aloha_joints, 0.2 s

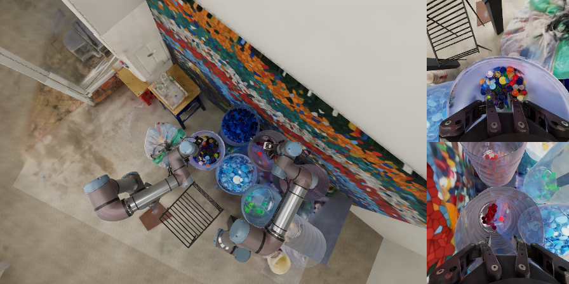R joints 88 -62 59 -88 -86 -73, 699 -259 308, 1 7 -100, -95 32 1, 56. L joints 54 -87 107 -116 -98 -1, 477 164 220, 2 -18 -98, 57 81 -14, 35. Camera 476 56 1569, 8 4 -100, 43 -90 0
[0.947, -1.525, 1.876, -2.033, -1.702, -0.013, 0.40, 1.535, -1.081, 1.031, -1.528, -1.506, -1.272, 0.64]

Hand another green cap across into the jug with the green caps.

[0.888, -1.466, 1.822, -1.898, -1.588, 0.080, 0.40, 1.419, -1.174, 1.174, -1.631, -1.203, -1.378, 0.63]
